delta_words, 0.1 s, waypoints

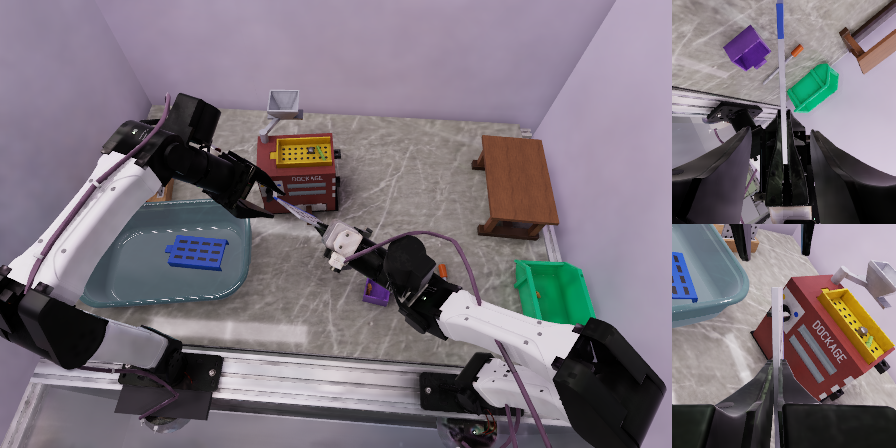R -24 625 349, -83 0 56, 49 -49 72, 4. L -116 591 385, 55 81 21, 49 -51 71, 40. Camera 849, 1 87 50, 100 -1 0

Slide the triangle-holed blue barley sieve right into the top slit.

R left 1 tipaway 0 close 4 L right 15 down 6 away 6 tipnear 1 cw 1 tipright 1 open 1
